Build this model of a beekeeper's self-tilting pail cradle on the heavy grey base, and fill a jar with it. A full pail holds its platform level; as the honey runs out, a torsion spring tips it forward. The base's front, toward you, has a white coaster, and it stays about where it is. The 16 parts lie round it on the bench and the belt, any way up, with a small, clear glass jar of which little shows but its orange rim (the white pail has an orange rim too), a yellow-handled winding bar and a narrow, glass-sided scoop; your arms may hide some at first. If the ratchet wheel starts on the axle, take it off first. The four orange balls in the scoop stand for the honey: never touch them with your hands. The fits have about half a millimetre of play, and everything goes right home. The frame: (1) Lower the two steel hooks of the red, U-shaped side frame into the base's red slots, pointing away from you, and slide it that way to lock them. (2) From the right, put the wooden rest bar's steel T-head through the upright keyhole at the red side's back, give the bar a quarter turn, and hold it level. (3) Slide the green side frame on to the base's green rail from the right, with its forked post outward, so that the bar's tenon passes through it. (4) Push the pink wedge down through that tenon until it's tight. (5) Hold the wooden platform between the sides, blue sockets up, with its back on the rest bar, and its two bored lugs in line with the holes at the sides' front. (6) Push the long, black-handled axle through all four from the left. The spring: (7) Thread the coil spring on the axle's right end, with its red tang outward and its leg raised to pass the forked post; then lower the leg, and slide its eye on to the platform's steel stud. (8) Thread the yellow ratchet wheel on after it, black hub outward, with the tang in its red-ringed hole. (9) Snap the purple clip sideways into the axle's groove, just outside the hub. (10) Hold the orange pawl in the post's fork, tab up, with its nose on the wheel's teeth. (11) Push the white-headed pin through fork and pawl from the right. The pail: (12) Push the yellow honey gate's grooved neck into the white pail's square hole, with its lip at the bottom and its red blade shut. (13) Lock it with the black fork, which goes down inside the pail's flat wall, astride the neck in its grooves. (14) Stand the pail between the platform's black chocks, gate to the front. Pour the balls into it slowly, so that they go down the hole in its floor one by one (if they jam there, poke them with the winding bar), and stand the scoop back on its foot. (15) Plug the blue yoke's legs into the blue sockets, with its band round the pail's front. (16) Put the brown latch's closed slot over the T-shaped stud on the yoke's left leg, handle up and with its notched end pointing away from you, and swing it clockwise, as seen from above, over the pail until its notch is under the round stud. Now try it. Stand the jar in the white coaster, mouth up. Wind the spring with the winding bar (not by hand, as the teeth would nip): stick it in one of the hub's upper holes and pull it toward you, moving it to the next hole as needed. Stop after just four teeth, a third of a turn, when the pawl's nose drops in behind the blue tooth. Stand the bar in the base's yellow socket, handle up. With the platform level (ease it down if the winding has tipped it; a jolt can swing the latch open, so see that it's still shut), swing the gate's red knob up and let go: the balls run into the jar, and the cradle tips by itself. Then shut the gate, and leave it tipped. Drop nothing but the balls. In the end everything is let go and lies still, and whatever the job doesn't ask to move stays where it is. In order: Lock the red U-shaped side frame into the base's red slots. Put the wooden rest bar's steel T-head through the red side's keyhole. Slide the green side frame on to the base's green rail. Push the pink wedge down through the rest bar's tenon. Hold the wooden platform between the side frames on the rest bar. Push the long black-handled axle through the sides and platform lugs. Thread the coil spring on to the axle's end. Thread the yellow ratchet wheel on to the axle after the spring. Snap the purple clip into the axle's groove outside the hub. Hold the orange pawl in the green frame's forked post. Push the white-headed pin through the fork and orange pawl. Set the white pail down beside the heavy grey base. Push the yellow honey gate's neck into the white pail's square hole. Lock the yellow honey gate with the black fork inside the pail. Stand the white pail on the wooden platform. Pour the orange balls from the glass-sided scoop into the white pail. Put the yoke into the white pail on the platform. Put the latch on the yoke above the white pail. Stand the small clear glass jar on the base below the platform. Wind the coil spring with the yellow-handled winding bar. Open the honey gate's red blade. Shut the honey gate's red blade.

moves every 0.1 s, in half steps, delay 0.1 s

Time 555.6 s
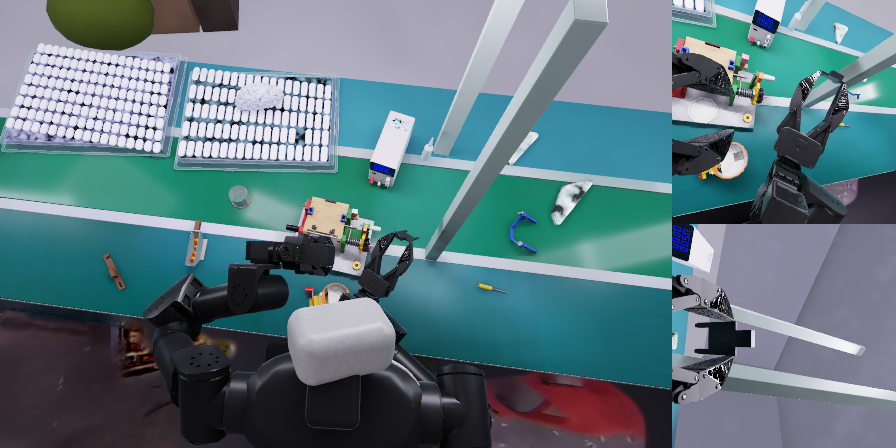C570 R543776343548460578576475440045e570783231 L503779331555581520489531406044e409762287

L657432532550534511500e607442604
L638440517550532514500e595434585
L606454507541524513500e576438565
L567472500526516510500e550456539
L527490499511508507500e523480515
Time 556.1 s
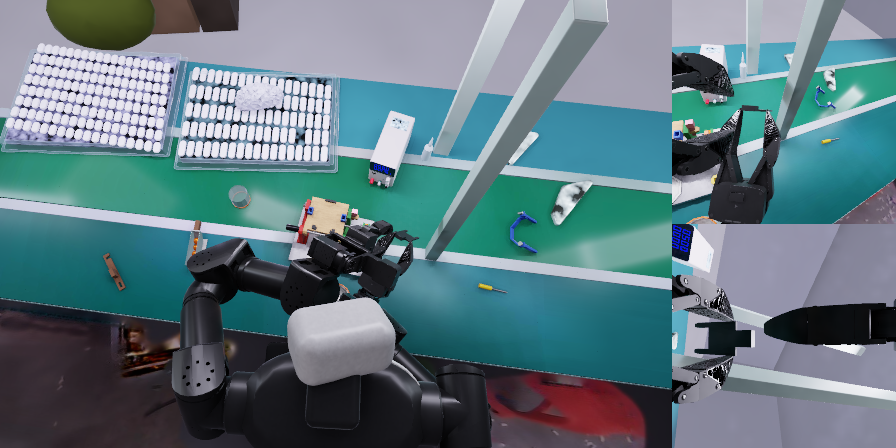C570 R543776343548460578576475440045e570783231 L531766336554576536467559427044e428751305

L506498501
hold
hold
hold
L507508502500500500480
